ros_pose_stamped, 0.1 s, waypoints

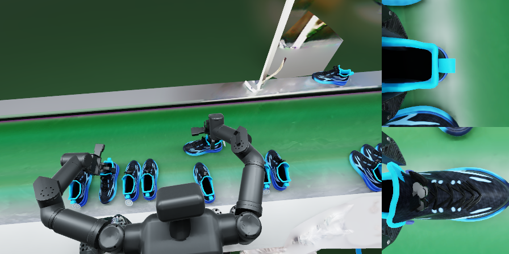R 571 -193 81, 0 0 -100, 100 1 0, 75. L 430 454 83, 17 -2 -99, -12 -99 0, 77. Camera -88 -48 1419, 51 -2 -86, -8 -100 -3
right_pose: {position: {x: 0.5714, y: -0.1935, z: 0.0810}, orientation: {x: -0.702, y: -0.712, z: 0.000, w: 0.002}}
right_gripper: {position: 0.0754}
left_pose: {position: {x: 0.4299, y: 0.4541, z: 0.0826}, orientation: {x: 0.994, y: -0.061, z: 0.086, w: 0.005}}
left_gripper: {position: 0.0766}

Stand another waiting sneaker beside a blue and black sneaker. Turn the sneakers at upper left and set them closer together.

right_pose: {position: {x: 0.5728, y: -0.1944, z: 0.0877}, orientation: {x: -0.702, y: -0.713, z: -0.001, w: -0.001}}
right_gripper: {position: 0.0312}
left_pose: {position: {x: 0.4309, y: 0.4547, z: 0.0888}, orientation: {x: 0.995, y: -0.054, z: 0.085, w: 0.005}}
left_gripper: {position: 0.0289}
